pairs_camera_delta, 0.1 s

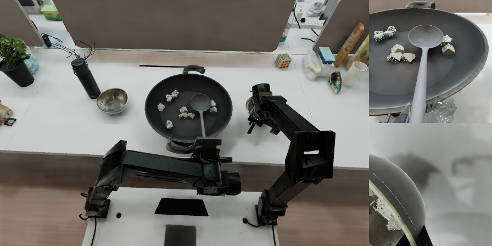R 312 -19 937, 21 17 96, -53 85 -4, 5. L 71 72 766, 0 -64 77, 100 2 2, 15. Camera 855, -2 -56 -83

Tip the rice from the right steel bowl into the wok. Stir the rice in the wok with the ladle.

R: position x=+0 y=+0 z=+0 rotation rx=+0.0 ry=+0.1 rz=+0.0 grip=-5 | L: position x=+0 y=-1 z=-2 rotation rx=+0.9 ry=+0.0 rz=-0.2 grip=-15
